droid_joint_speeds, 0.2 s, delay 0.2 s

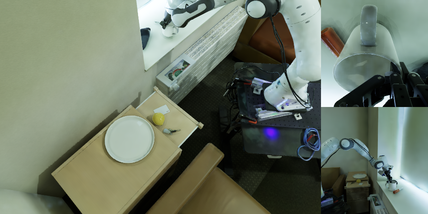R joints -30 48 -4 -88 3 156 1, 656 -439 320, 26 -20 -94, 60 80 0, 8. Camera 602 620 1266, 3 -45 -89, -100 -8 0

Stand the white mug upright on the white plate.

[0.00, 0.00, 0.00, 0.01, 0.00, 0.00, 0.00, 1.00]
